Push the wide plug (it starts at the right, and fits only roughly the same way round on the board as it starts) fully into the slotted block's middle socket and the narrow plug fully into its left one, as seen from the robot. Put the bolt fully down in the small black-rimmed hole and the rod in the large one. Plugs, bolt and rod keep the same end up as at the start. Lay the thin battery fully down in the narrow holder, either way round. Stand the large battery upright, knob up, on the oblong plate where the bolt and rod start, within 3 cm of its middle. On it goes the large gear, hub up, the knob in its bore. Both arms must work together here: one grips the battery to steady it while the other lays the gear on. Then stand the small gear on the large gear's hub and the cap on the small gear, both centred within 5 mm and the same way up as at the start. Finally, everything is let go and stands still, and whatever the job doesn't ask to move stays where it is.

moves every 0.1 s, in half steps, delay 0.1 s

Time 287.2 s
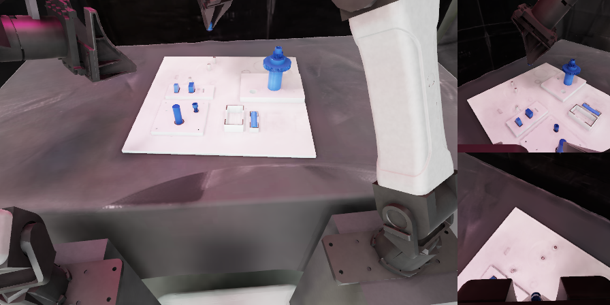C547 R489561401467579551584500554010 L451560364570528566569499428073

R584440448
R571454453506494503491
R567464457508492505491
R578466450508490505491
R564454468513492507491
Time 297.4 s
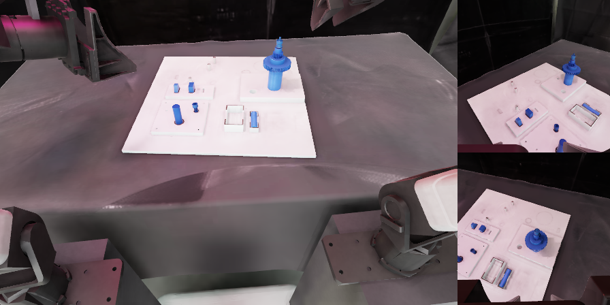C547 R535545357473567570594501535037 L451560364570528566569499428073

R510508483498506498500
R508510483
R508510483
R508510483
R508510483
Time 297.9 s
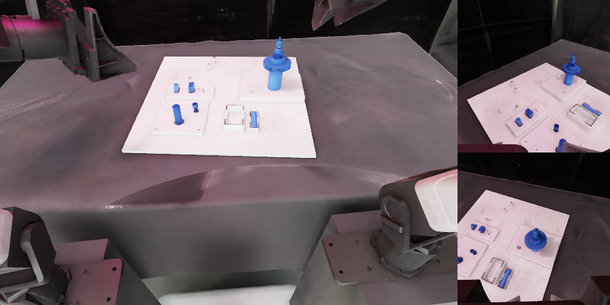C547 R535545357473566570594501535037 L451560364570528566569499428073

R508510483
R508510485
R508510485
R506510484
R506510484
R506510484
R506510484
R506510484
R506510484
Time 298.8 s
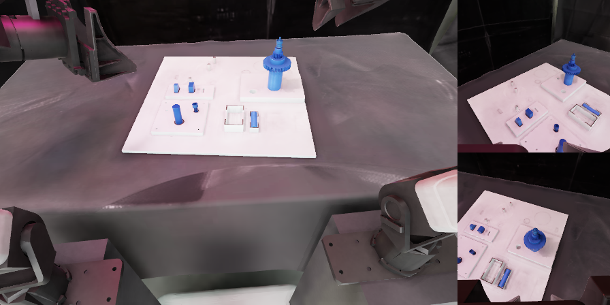C547 R536545356474566570594501534037 L451560364570528566569499428073

R505508488
R505506492
R502504498
R502504498
hold
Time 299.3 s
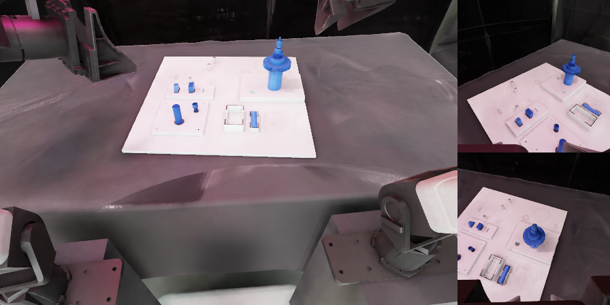C547 R536546355475567570594500533037 L451560364570528566569499428073

hold
hold
hold
hold
hold
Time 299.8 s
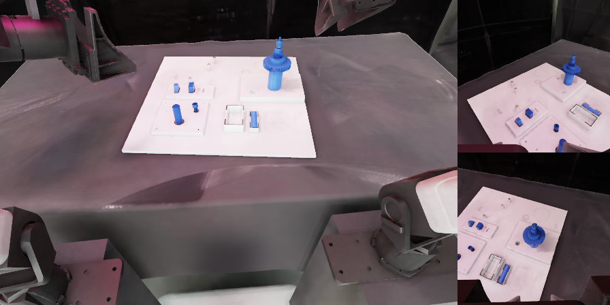C547 R536546355475567570594500533037 L451560364569528566569499428073

hold
hold
hold
hold
hold
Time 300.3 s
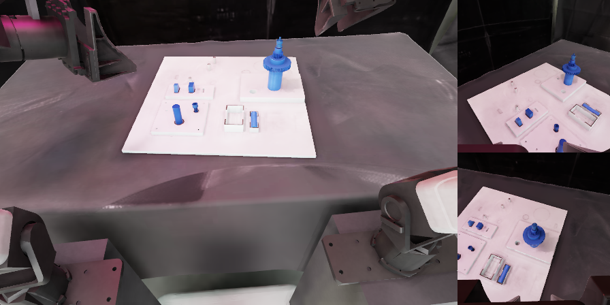C547 R536546355475567570594500533037 L451560364569528566569499428073

done
